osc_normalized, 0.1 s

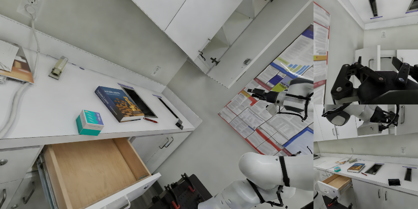R 327 -440 539, 87 -32 -38, 35 94 0, 88. Camera 176 791 401, 46 -84 -29, -60 -53 60

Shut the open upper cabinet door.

[0.048, -0.045, -0.013, -0.002, 0.000, 0.019, -0.71]
